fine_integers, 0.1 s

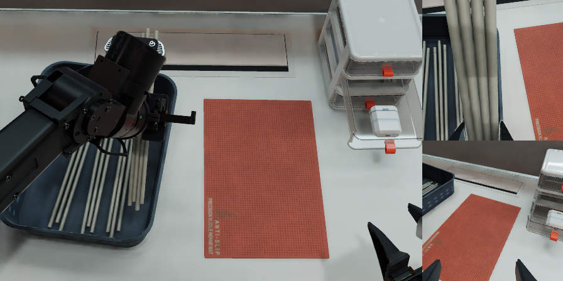R 248 -263 219, 86 40 -33, 42 -91 -2, 56. L 419 60 185, 51 -15 -85, -15 -99 9, 24. Camera 4 0 861, 49 -5 -87, -2 -100 5
24762,-26338,21874,-23164,-4898,-16372,5606,41920,6028,18482,29012,-1828,8142,2424

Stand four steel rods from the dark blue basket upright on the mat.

24758,-26338,21870,-23175,-4874,-16347,5696,41507,2474,21398,26985,-3143,10396,0
